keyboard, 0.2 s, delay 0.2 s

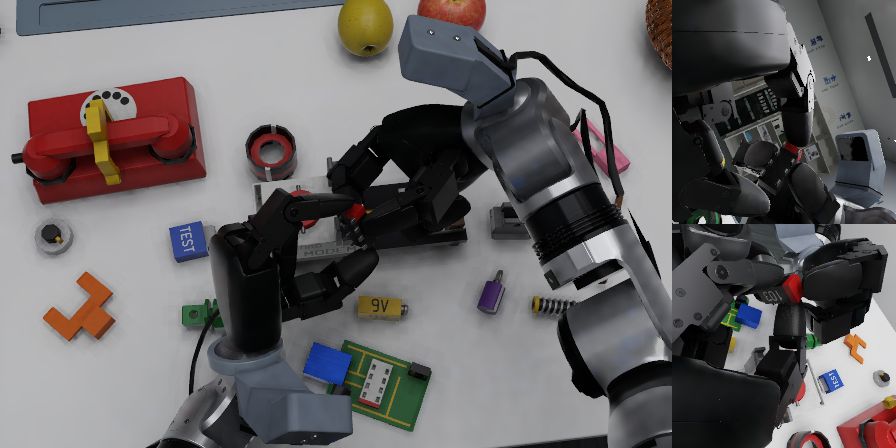R 20 608 217, -52 -1 -85, -71 56 43, 14, tips 5 74 125, 4 95 121, -41 42 60. L 14 604 212, 85 -2 52, 33 80 -50, 44, tips 3 -58 120, -1 -115 127, -40 -49 61. Camera 776, 0 94 34, 100 0 0

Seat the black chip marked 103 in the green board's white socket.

R> d9 f13 s4 i5 q2 l1 x14 L> a15 f3 s9 k4 e2 j6 z8
